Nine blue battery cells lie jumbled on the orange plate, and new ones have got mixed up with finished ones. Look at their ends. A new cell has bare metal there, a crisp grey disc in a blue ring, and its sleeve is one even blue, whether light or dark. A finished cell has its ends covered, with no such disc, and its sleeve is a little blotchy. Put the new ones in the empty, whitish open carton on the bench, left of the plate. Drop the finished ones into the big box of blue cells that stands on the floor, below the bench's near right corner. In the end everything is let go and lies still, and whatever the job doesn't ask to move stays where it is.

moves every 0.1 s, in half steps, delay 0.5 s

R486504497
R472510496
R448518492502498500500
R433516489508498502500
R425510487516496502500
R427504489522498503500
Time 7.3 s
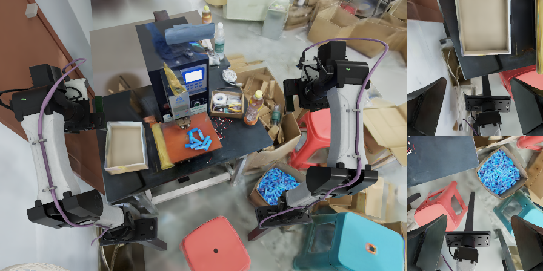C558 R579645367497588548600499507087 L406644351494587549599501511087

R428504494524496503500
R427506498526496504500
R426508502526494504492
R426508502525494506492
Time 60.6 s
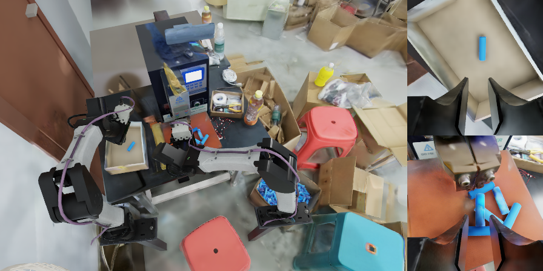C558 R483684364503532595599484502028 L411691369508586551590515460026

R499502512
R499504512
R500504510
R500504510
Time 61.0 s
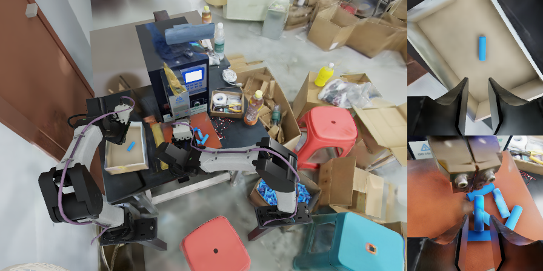C558 R483685365503531595599484502028 L411692369508586550590515460026

R502506511
R502508511
R500506510
R498502508
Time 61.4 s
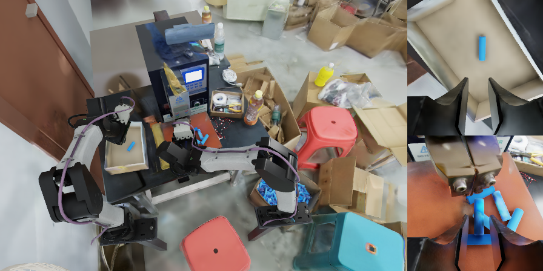C558 R483685367503530595599485502028 L411692369508586550590515460026

R497502505
R497502503
R499502504
R499504504
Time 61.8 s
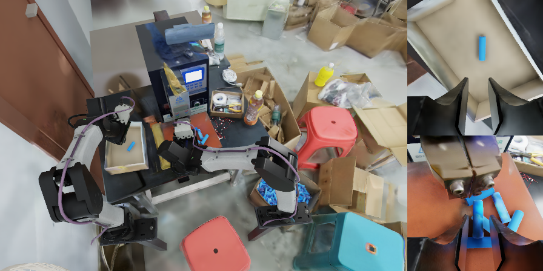C558 R484686368503530595599485502028 L411692369508586550590515460026

R499502504
hold
hold
hold
hold
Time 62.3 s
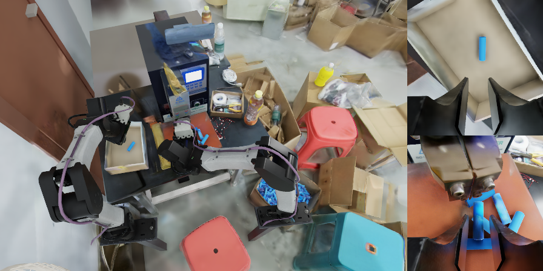C558 R483686368502530595599485502028 L411692370508586550590515460026

hold
R500502500500500500472
R500502500500500500472
R500502500500500500487
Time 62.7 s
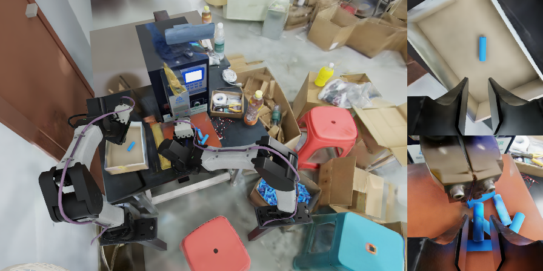C558 R483686368502531595599485503028 L411692370508586551590515460026

R500502500500500500488
R500502500500500500488
hold
hold
hold
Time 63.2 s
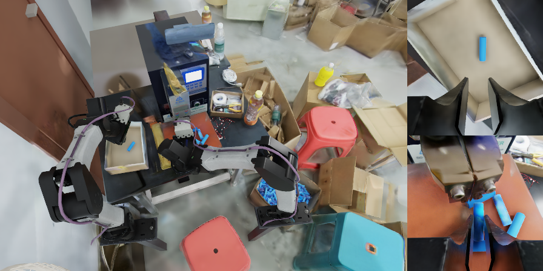C558 R483686369502531595599485503014 L411692370508586551590515460026

hold
R500492490 L502496492
R498484481 L505492487
R499464461 L510486474
R502444445 L515478460
R512424429498500498490 L521474452
R526408424499502496490 L529478443
R538400433 L534492440493498496500
R563398451500510498490 L541500436489498495500
R587406462499512494490 L548502433489496495500
R600412467498512491490 L552500432488496497500
R607422473494510490490 L554500434488494497500
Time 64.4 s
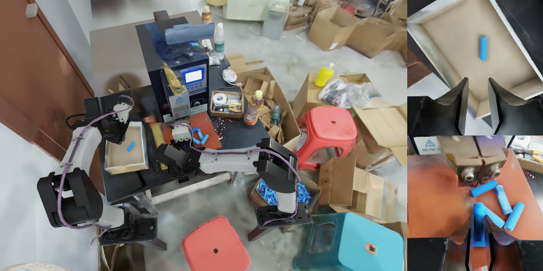C558 R482682359500534594598482506014 L413686368508583555589519459026

R610432478492510490490 L553502438488492497500
R610444484490508490490 L551506440488492497500
R616460487485508486490 L550508442488492497500
R623478493481508483490 L550508444488492497500
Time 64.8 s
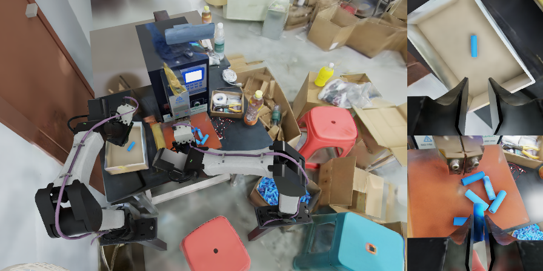C558 R489675354504537593598480504014 L419684364509583554589518457026

R621486493479508483490 L547510445490492498500
R619496492479506483490 L547510447490492500500
R615500491479502483490 L545508449490490500500
R612504493479502483490 L542508450490490500500
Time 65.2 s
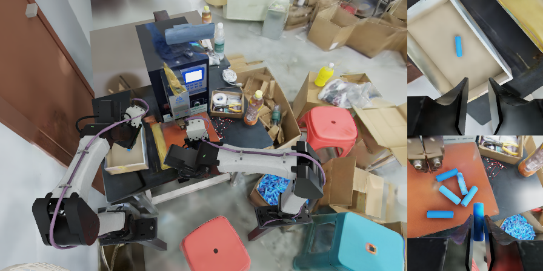C558 R502667352508542591598478502014 L429682360511583554588517456026

R608510494479500485490 L542504452492490500500
R602514495478498487490 L541500454494490501500
R598520494478498489490 L540498458494490501500
R589522496481496494490 L538494461496490501500
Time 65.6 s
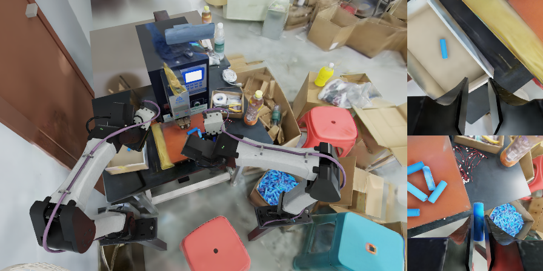C558 R518668353514550586597474499014 L439682357512584553587517454026

R580524498484496498490 L539492466496490501500
R576524501485494501490 L540490470496490501500
R569524503487494503490 L539492472496490501500
R567526505487492503490 L539498474493490503500
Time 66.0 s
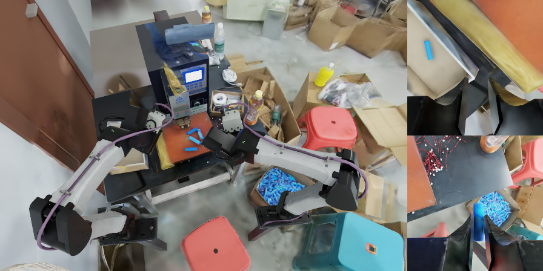C558 R535672354521558578594467499014 L448682353513585551586516452026

R562528506488492506490 L537500474493490503500
R560528508490490506490 L538498476495490503500
R557528511492488508490 L538496476495490503500
R555528512494488509490 L538498478495490505500
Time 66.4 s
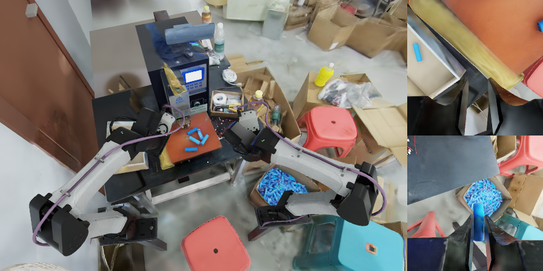C558 R550679354524566571594466500014 L457680351514584552586515452026

R552528516496486509490 L537498482495490505500
R549528517500484510490 L537498484495490505500
R549526519502484511490 L534498485495490505500
R548524523504484511490 L535496490497492505500
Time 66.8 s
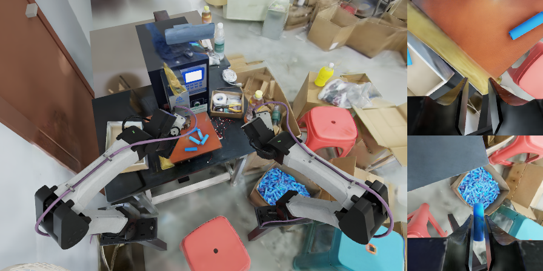C558 R563687354526572565594467500014 L466679349515585551586514451026

R547524527506482512490 L535498492497492505500
R547522529508482510490 L534498493496492507500
R546524531510480510490 L533498501496492507500
R547526535512480511490 L531498507496494507500
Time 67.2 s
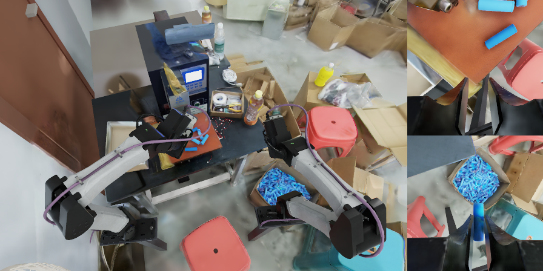C558 R576695354524577559595470500014 L476678348516585551586514450026

R549526536512480509490 L527498508496494507500
R551524538515480507490 L524500514494494507500
R552520543519480506490 L523500517494494507500
R554518543521482507490 L520502521494496507500
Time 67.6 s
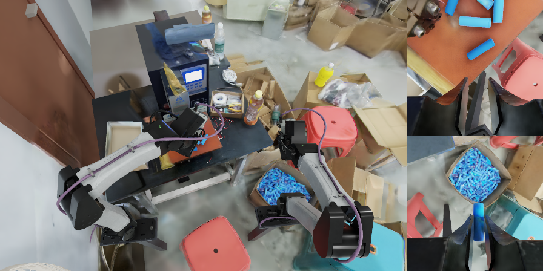C558 R589703354521580556597475500014 L486677350516585551586514450026

R556520543521482505490 L517508522494496509500
R557522546524484503490 L514512522494496509500
R558522544524484501490 L511514523494496509500
R556528543524486501490 L506518520494498509500
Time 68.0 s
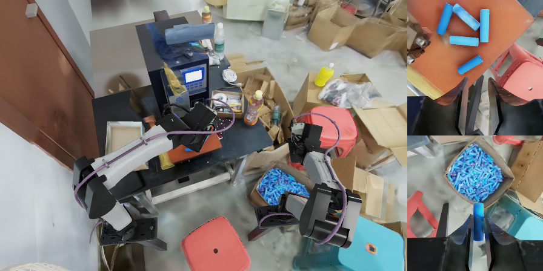C558 R600712355516582555598481501014 L494675355517584551586513450026

R555532545525486499490 L503520515494498509500
R551536545525486498490 L499522514494498509500
R546540543526488496490 L495524513494498509500
R542544542526488494490 L491524512494498509500
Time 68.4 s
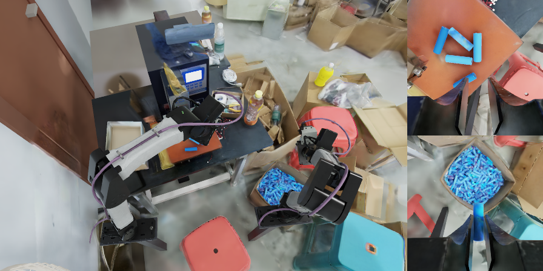C558 R610719356512581557599485500014 L499675360517584551586513450026

R538546541524490493490 L489524512494498507500
R532542538522490493490 L490522510497498505500
R528536539522490493490 L491520510497498505500
R522512538520490492490 L492516506
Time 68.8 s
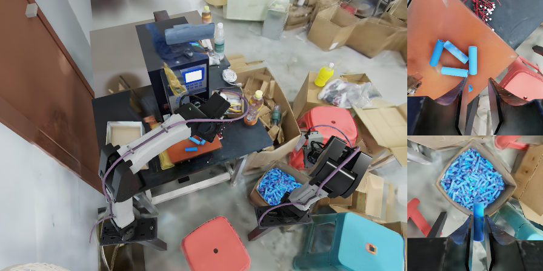C558 R618730357509580560599488500014 L503677364516584551585514450026

R519508535518492492490 L494518509
R516504537518492494490 L494516509
R511502531515494495490 L494514509
R508504527513494497490 L494514509
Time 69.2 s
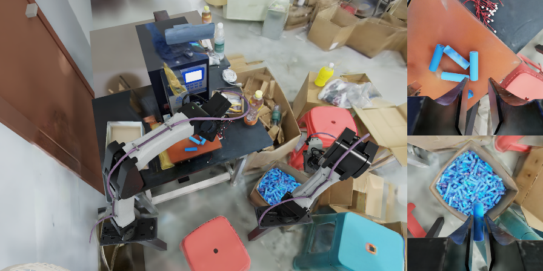C558 R622743358508578562599488501014 L503680365515585550585515450026

R512502529513494497490 L494518509
R508500527513494497490 L494516507
R507500524511494498490 L492518506
R510496527513494497490 L492518506
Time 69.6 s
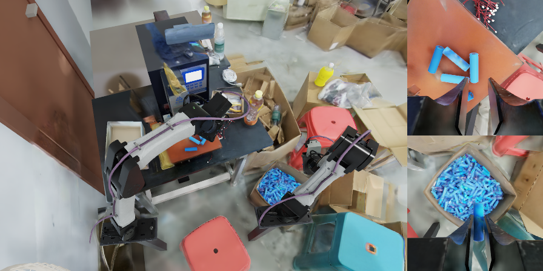C558 R622747359509576564599487502014 L503681366514586550585515450026

R508494527511494498490 L493518505
R507498524511494498490 L493520505
R508498527511494498490 L493524505
R508500527511494498490 L492526506
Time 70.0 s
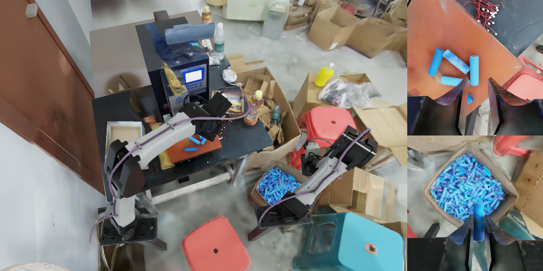C558 R623750359509576565599486502014 L503682367514585550585515450026

R508500527511494498490 L490526506
R510496529511494498490 L491526504
R512492529513494497490 L491524502
R512490529513494497490 L490524500
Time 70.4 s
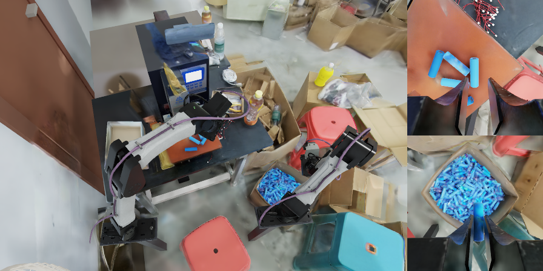C558 R623752359510575565599486502014 L503682367515585551585515450026

R510488529511494498490 L490522500
R508486527511494498490 L490522500495498503500
R508486527511494498490 L488524499495498505500
R508486527511494498490 L488522497495498505500
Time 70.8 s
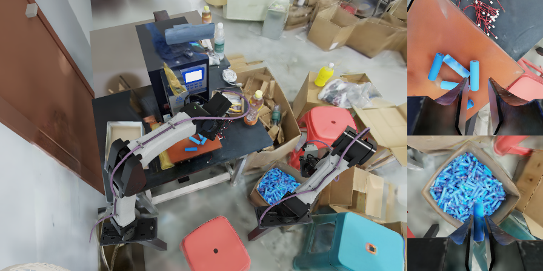C558 R623754359509575565599486502014 L504683368515585551585515450026

R507488522508494500490 L489522495495500505500
R503492515506496499490 L493518496
R499496506 L495510497
hold
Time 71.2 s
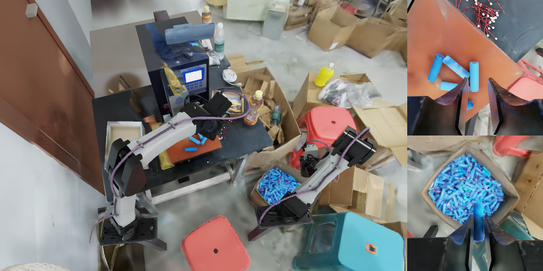C558 R623754360510575566599486502014 L504683369515585551586515450026

hold
hold
hold
hold
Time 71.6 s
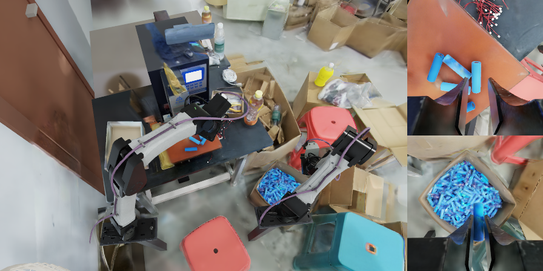C558 R624752363508572569599485504014 L502685369513586550585516450026

R500502498500500500516 L502506502
R500502498498502500516 L505514505
R498502498498502500514 L505518507
R498502498 L506520510
R497502497 L506520510
R497502497 L506518510
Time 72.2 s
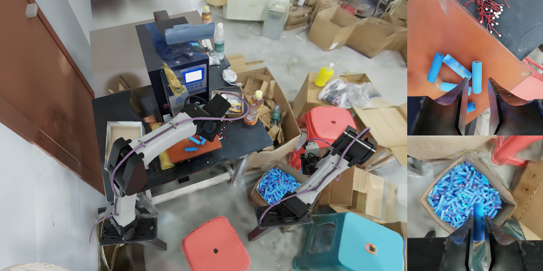C558 R624752363508572569599485504015 L502686368513586549585516450026

R499502496 L504516509
R499502494 L504514509
R499502496 L504514509
R499502496 L505516507
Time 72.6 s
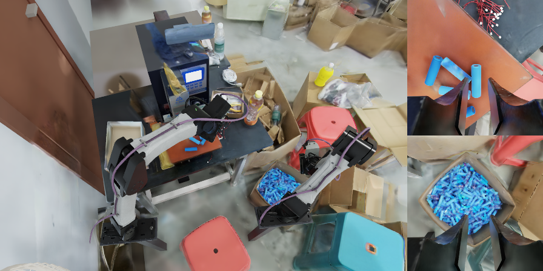C558 R624752363508571570599485504029 L502688369512586550585516450026

R499502496 L503514505
R498502498 L502512502
L502508500
L502508500
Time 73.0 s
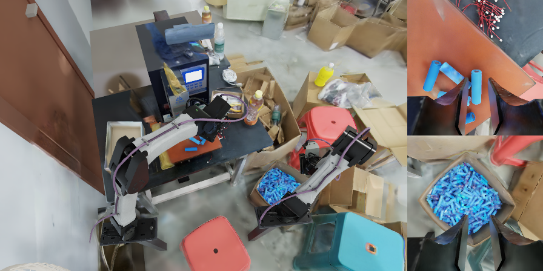C558 R625752363509572569599484503029 L503690371513586550585516451026

L502508498
L502508498
L500506498
hold
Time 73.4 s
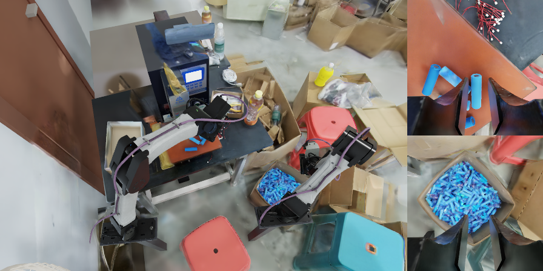C558 R625752362510572569599484503029 L503691371513585550585516451026

hold
hold
L500502498498498500474
L500502498498498500474
L500500498498498500488
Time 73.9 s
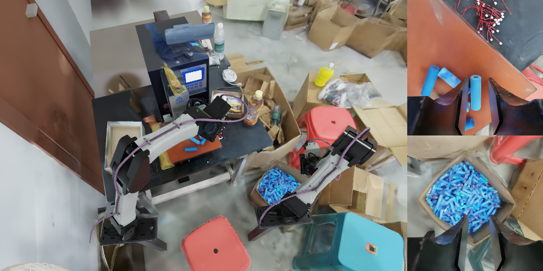C558 R625752362510572569599484503029 L503691372513586550585516450026

L498500500498498500488
L498500500498498500488
hold
hold
hold
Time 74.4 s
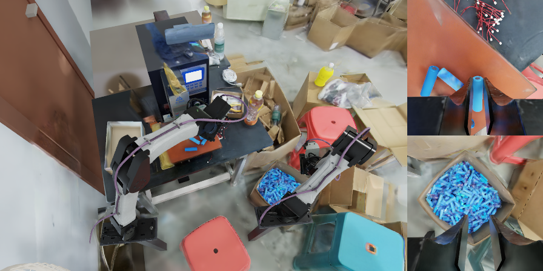C558 R625752362510572569599484503029 L503692371513586550585516450013

hold
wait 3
R490492500 L497490493
R480484499 L497480487
R457466498502498500500 L492458473
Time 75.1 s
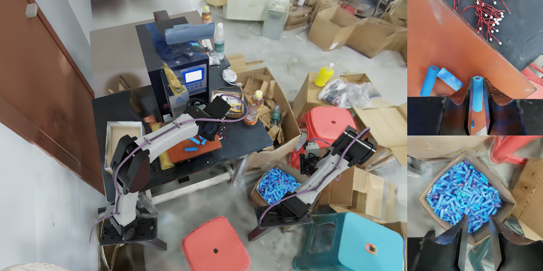C558 R624752362509572569599485503029 L503692372513586549586515451013

R450446503 L490438461
R437428504506500499500 L486420445
R427424504508500502500 L481402432504502499490
R427430498507502506500 L480400424509504496490
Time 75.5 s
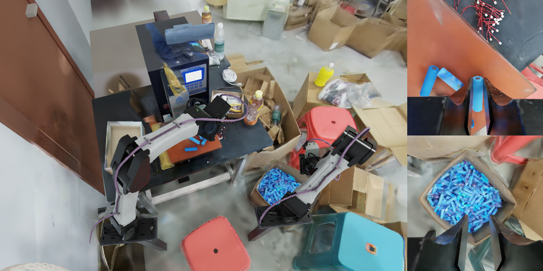C558 R622753362508573568599486503029 L503692371513586549586515451013

R430440494505502507500 L480404424512502492490
R442452493502504509500 L476422435512500494490
R443454491502504509500 L465450437511500498490
R441454489502502511500 L460470440510498500490
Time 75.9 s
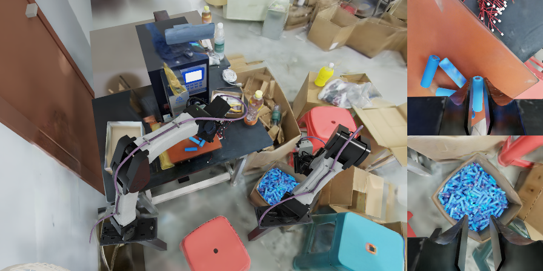C558 R611743362505571570599486507029 L501690366509589545586516451013

R443458489502502511500 L460474444510498500490
R441458489502502511500 L458466451513498497490
R438460486500502510500 L453462456515500495490
R440464484500502510500 L451464462515500495490
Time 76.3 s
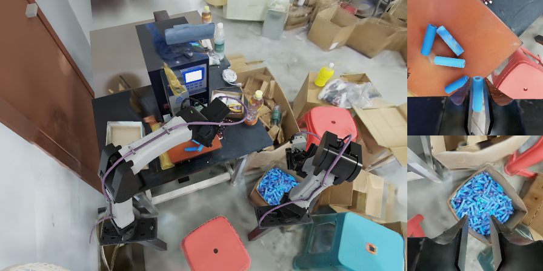C558 R599733363501568573599488509029 L499681356513588545586513450013

R442462485500502510500 L452464468518500494490
R442464483497504512500 L451468472518500494490
R446466484498504510500 L450470476518500494490
R445460488500504510500 L450470485518500492490
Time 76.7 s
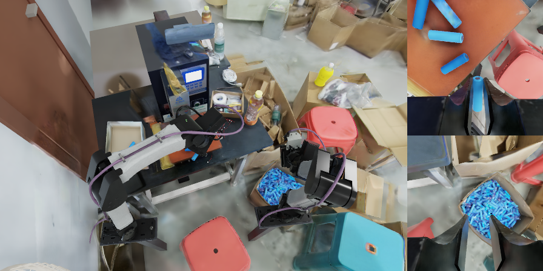C558 R588724363495565576599492513029 L492683347510590542585514450013

R448454492500506508500 L447470490518500492490
R451450499502506509500 L448472494518502494490
R453436508506506508500 L443474506518502494490
R452430512508508508500 L442478511518504494490
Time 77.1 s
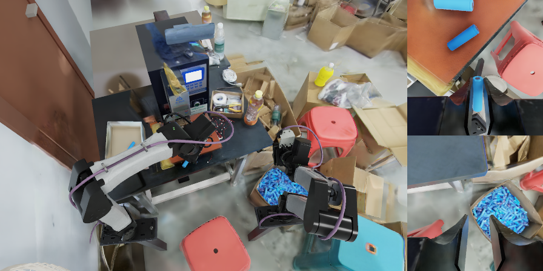C558 R577716362488562578598496518029 L484683341509590542585514450013

R454430512511508507500 L445480514516506493490
R452428514512508509500 L448480519516508493490
R452426514512508509500 L451480524514510491490
R453426516512508509500 L457484525514510491490
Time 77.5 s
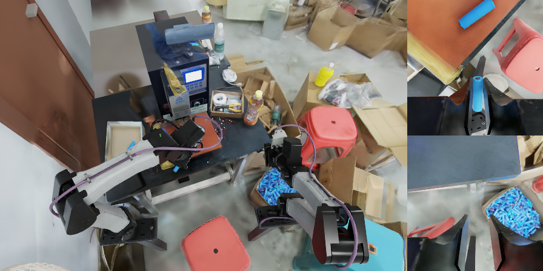C558 R566712359483562576598501521029 L476682338509590544586515452013

R450420519514508509500 L454484529514512493490
R448418519516510510500 L453486534516514493490
R461430520514510509500 L464484531516514493490
R461434520514510509500 L461484538518514494490
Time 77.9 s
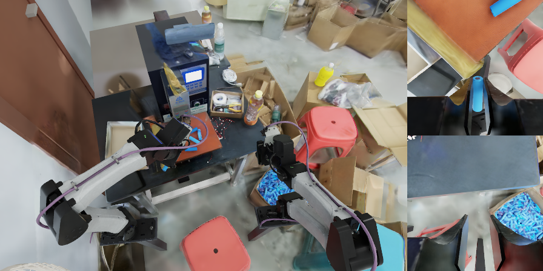C558 R555705358478561576597504525029 L465683340507589544588516454013

R461436520512510509500 L457484546518516492490
R446430521514508509500 L446486555518514494490
R444424522516506512500 L445486559518514494490
R443426524516508512500 L453486563519518496490
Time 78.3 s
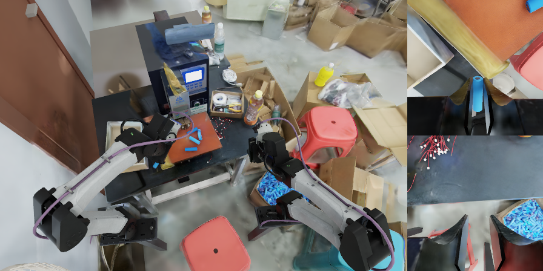C558 R544696358472556578595507529029 L455684344507590543588515456013

R443426524517508514500 L452492567517518498490
R438426527517508514500 L453492573517518498490
R436428528517508514500 L454486578519518498490
R431428533519508517500 L456476584523518497490
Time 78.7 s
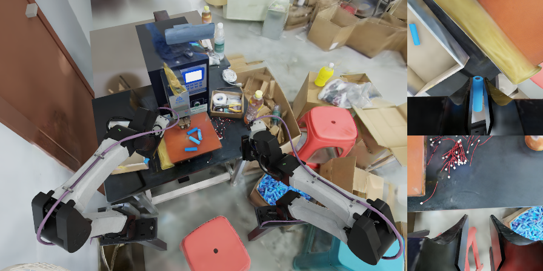C558 R536691358470555578595509531029 L445685350508590544589513457013

R426426535518506519500 L455470588525518498490
R423430540520506519500 L453472590525516499490
R418432543520508521500 L451474587522516501490
R418440545520508521500 L449478587522516501490
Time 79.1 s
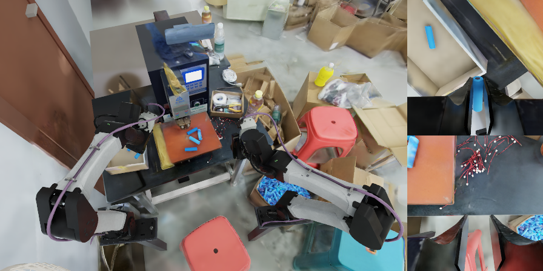C558 R525686358467553578594509533029 L433689358509591541589511456013

R418446547520508521500 L448478585522516501490
R428450547520508521500 L450480583522514501490
R432450546518508520500 L453482580522514503490
R452446540518508520500 L474478562522514503490
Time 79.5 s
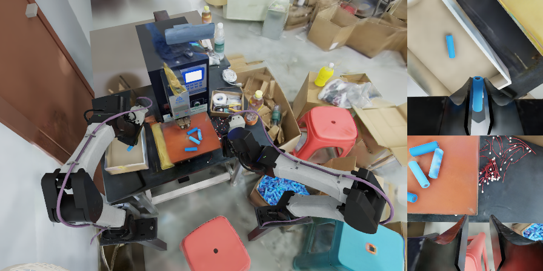C558 R514684359465552578593510535029 L424690368511590542589510455013

R457448537516508520500 L479480555522514503490
R459452536516508518500 L480480553520514503490
R462456532515508516500 L485476550519512504490
R466460533515506516500 L485482546519510504490
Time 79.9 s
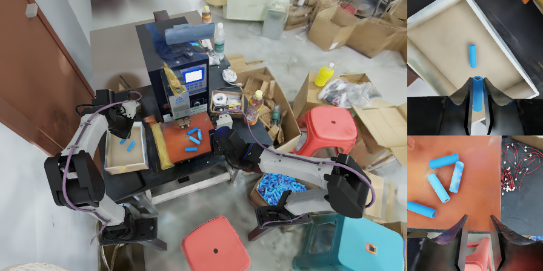C558 R506685362465551579593510535029 L415693376512590542589509455013

R468460534515506516500 L491486541519510504490
R472458533515506516500 L492482537519510504490
R474460533515506516500 L492486535519508504490
R476460533515506516500 L497488532519508504490
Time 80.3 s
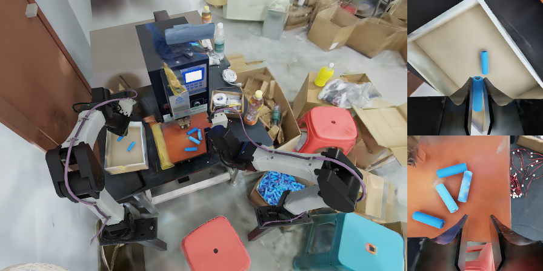C558 R502686364465549579593511535029 L411695380513590542588509453013

R476464533513506515500 L499490531518508502490
R478468534513506513500 L501498525516508502490
R480468534513506513500 L502502519514508503490
R480466534513506515500 L503504515512508503490
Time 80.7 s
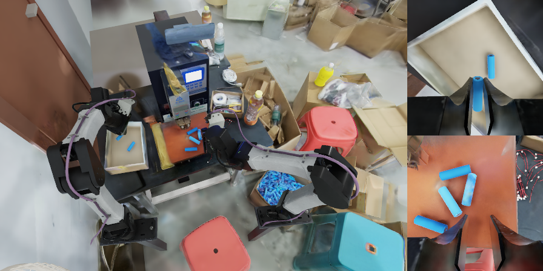C558 R500687365464549580593512535029 L410697381513589543588510453013

R480466534513506513500 L503504515512508503490
R480470532513506513500 L503504515512508503490
R483468531511506513500 L503500515512508503490
R485464529511506513500 L503496515512508503490
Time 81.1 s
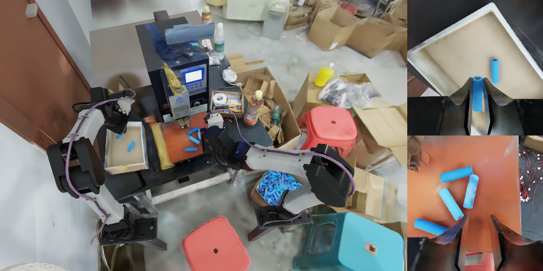C558 R499688365464548580593512535029 L409697383513588545588511453013

R485462529511506513500 L503492515514508503490
R485462529511506513500 L503490515512508503490
R485462529513506513500 L503490513512508503490
R485460529513506513500 L503486513512506503490
